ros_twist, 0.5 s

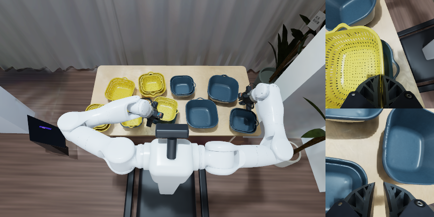R 435 -468 149, 29 19 -94, 96 -9 28, 12. L 308 61 154, 16 -41 -90, -92 27 -29, 2. Camera -193 31 1240, 46 0 -89, 1 -100 0

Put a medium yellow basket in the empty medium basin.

right_twist: {linear: {x: 0.000, y: 0.000, z: 0.000}, angular: {x: 0.00, y: 0.00, z: 0.00}}
right_gripper: {position: 0.012}
left_twist: {linear: {x: 0.000, y: -0.003, z: -0.112}, angular: {x: -0.01, y: -0.01, z: 0.01}}
left_gripper: {position: 0.000}
